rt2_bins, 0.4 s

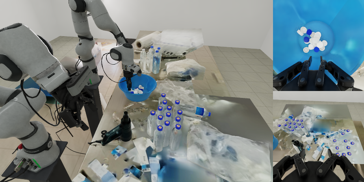R 349 -449 397, 48 -1 -88, -1 -100 1, 90. L 372 210 76, 0 0 -100, 30 -95 0, 37. Camera 552 -826 816, -9 80 -59, 99 11 0

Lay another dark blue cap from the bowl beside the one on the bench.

0 128 128 128 128 128 128 0 128 129 120 128 128 128 148
